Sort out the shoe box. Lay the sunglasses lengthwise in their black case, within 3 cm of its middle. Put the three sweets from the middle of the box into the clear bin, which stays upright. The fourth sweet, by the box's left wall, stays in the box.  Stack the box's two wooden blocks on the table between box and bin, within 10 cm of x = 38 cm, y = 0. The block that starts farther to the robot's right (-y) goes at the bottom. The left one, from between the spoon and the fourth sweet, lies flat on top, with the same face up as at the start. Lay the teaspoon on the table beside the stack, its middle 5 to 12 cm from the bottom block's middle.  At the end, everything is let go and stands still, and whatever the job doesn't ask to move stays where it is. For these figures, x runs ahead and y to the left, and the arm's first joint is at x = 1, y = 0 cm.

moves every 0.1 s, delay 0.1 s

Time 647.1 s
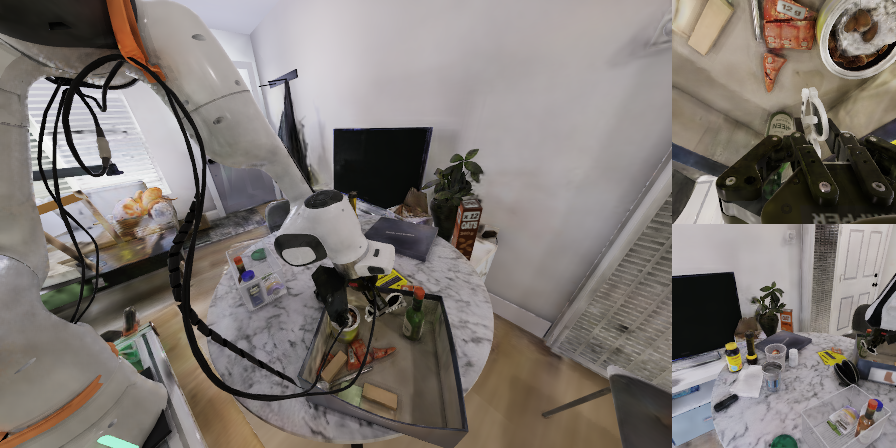C528 R520613340532595507465505593028e430470321

R473467513497503501490
R472474512498504501490
R469474517497504501490
R471480516497503501490
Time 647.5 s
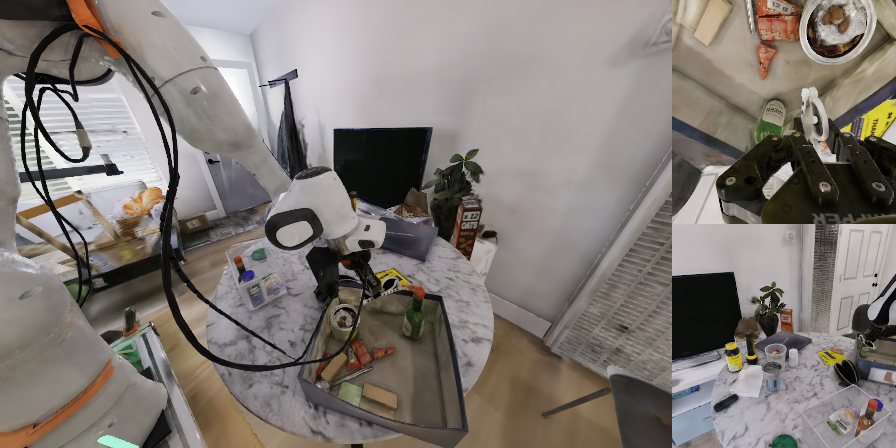C528 R517604345534594502466510594028e417466324

R467483522496504501490
R464487527495504500490
R464490530494505500490
R465496532492505498490
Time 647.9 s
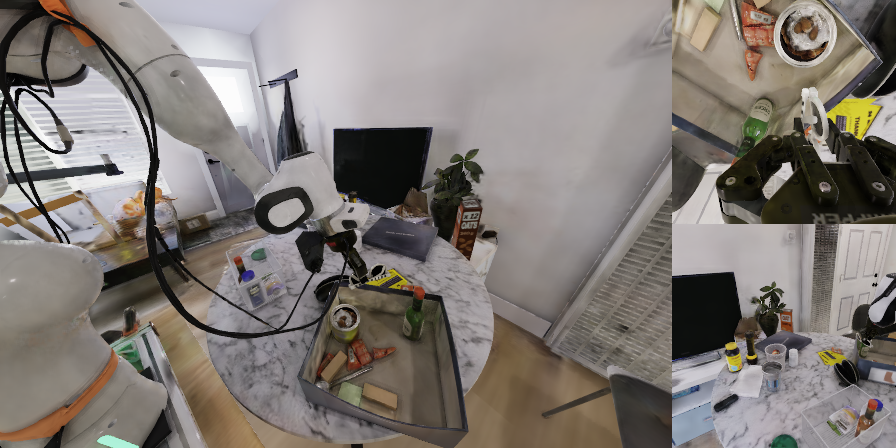C528 R510598353534594499468513594028e406464327

R468501531491505497490
R471503530490505496490
R475507529489505496490
R477508530489506496490
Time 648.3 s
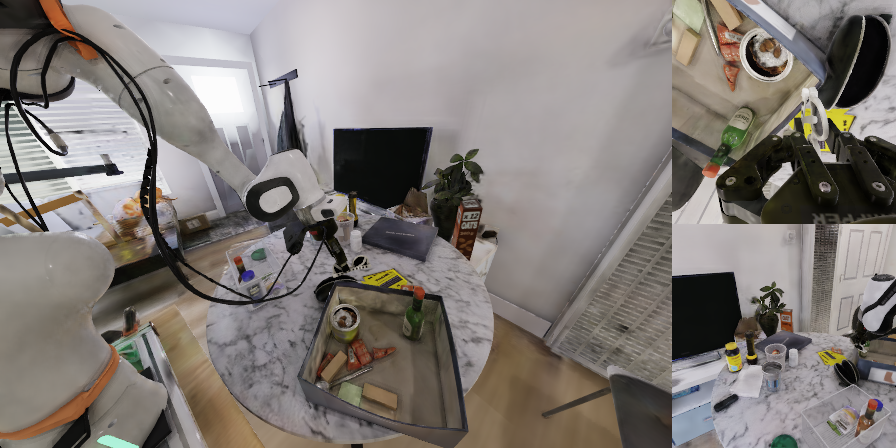C528 R498599365534594493470518594028e394467334

R479510530489506495490
R480515530490506495490
R482518528491505495490
R485518523492505496490
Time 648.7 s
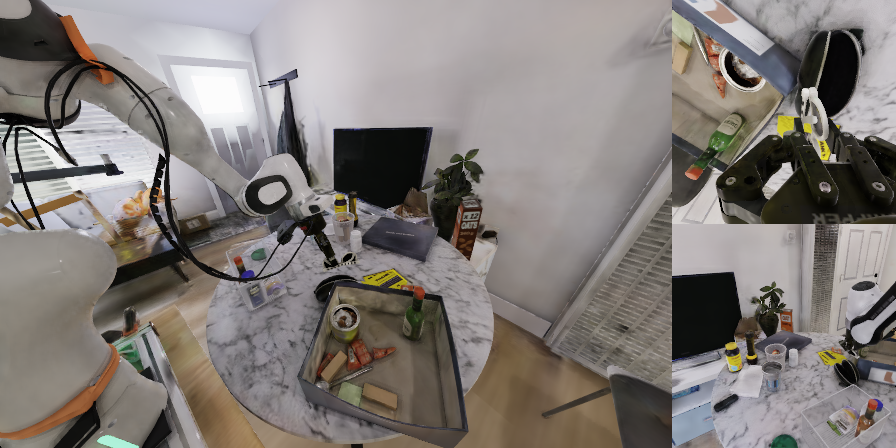C528 R491603375535592484473526593028e385473342

R488515518493504497490
R493509512495504497490
R495509509497504498490
R496509507498504498490
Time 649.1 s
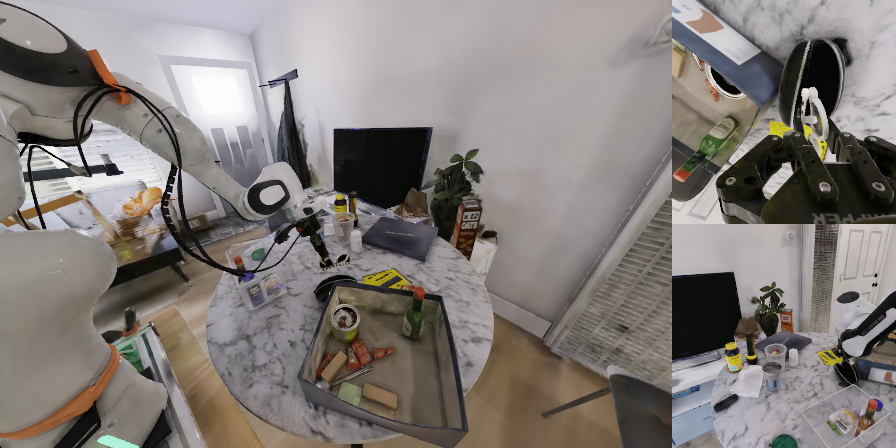C528 R487608381537590478475532591028e381480348

R496510506498504499490
R496510505499504499490
R497509505499504499490
R497509505499504500490
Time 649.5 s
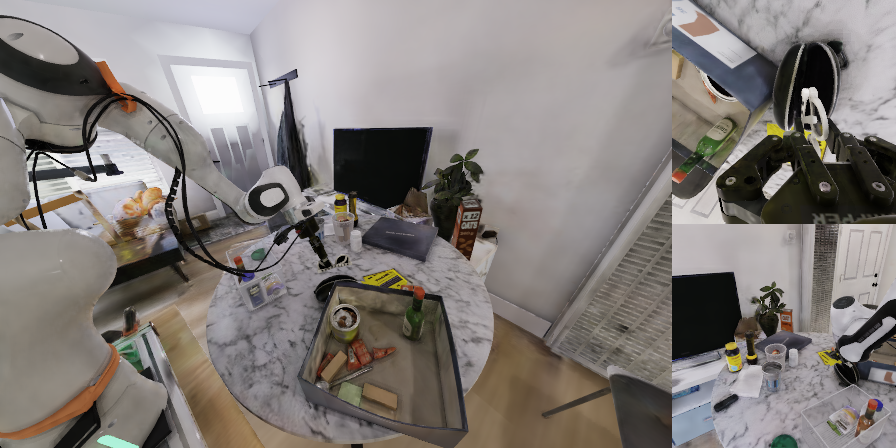C528 R486610382538589476476535591028e379483351

R497509505499504500490
R498508505499504500490
R499506504500504500490
R499503502500504500490
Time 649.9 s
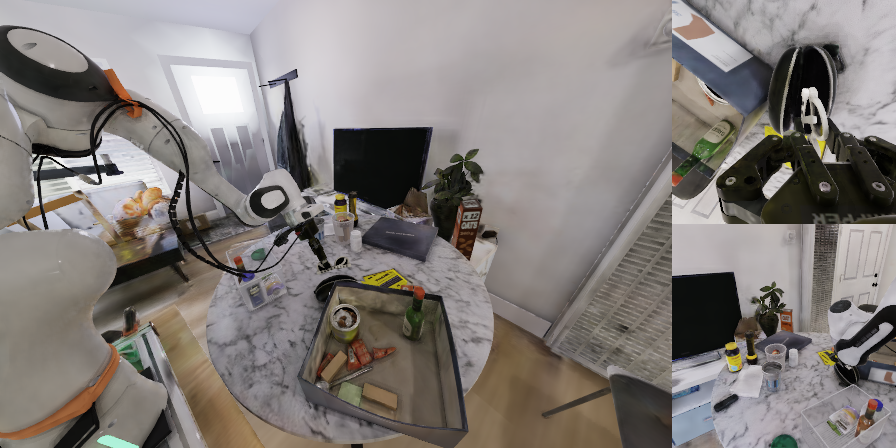C528 R485613383538589475476536590028e379485352

R499501501500504500490
R499500501500504500490
R499500501501503500490
hold
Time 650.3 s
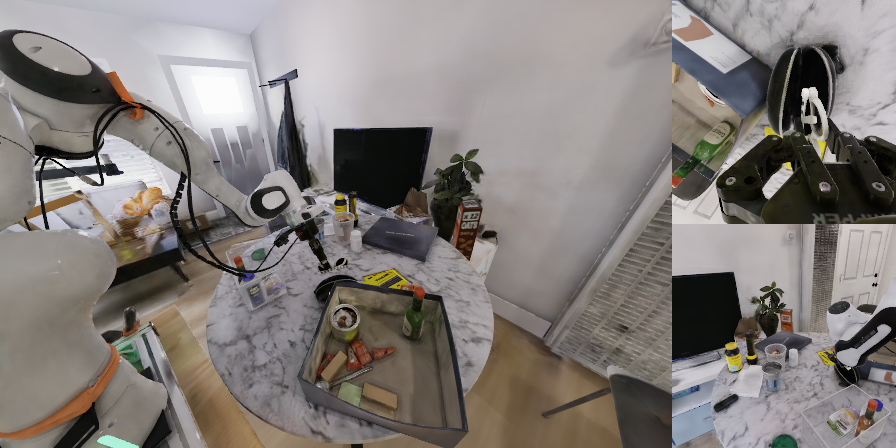C528 R485613383538589474477536591028e379486353

hold
hold
hold
hold
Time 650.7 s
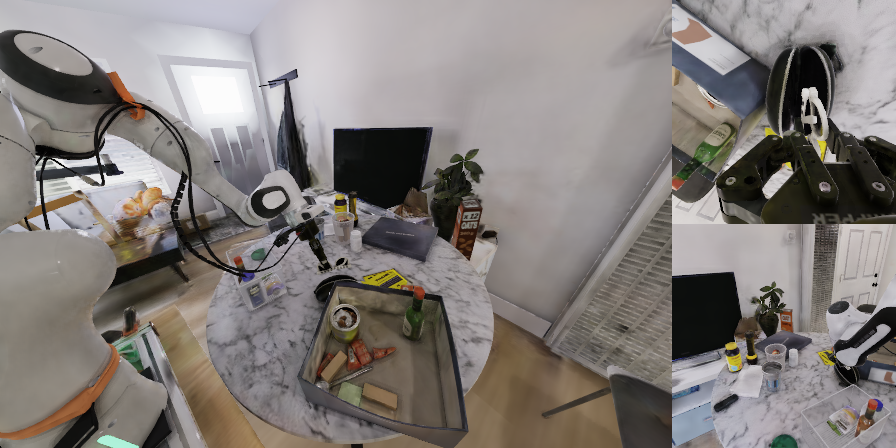C528 R485613384538589474479535591028e379486353

hold
R501505498499503500490
R503510495499506500490
R505515493499505500490
R506518492
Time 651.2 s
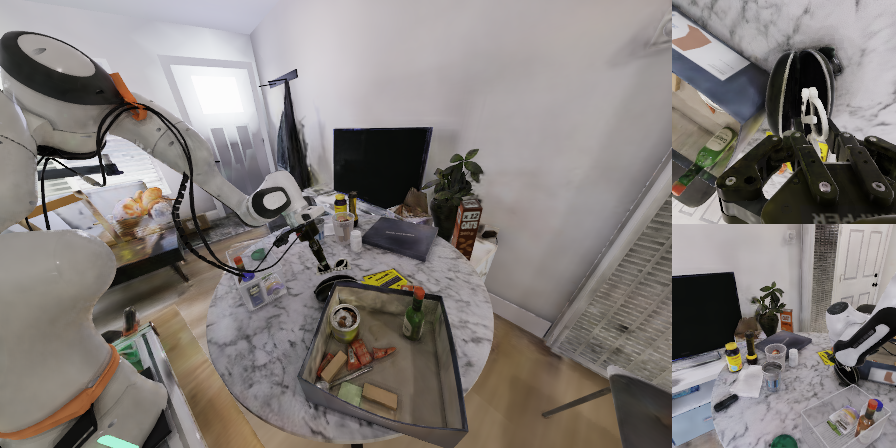C528 R484615383536589473482535592028e380486353

R506521492
R505523493
R506523494
R507523495502499498490
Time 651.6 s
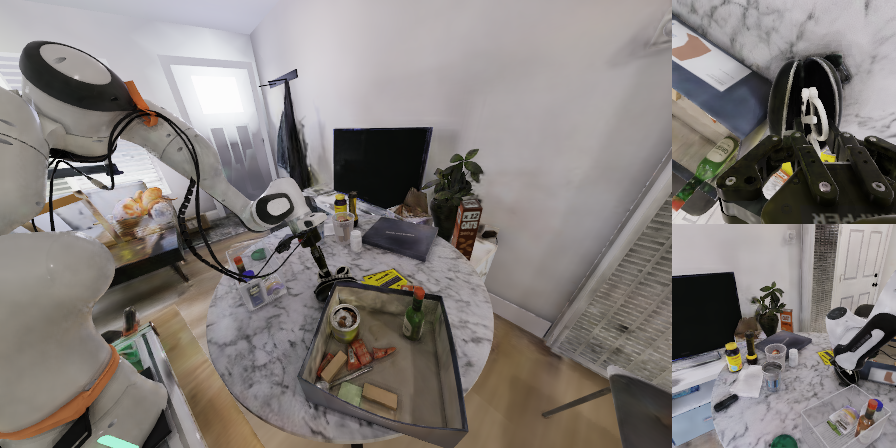C528 R485620380534589470483537591028e383489355

R507517496502499497490
R506515496502499498490
R506513497
R505512497
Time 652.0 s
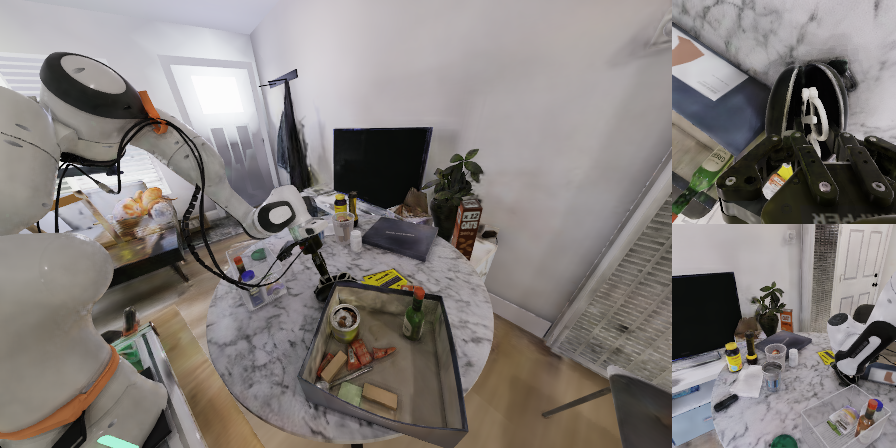C528 R485626378534589470484537592028e385491357

R505509498
R505509498501499498490
R505509498501499498490
R505509498502499498490
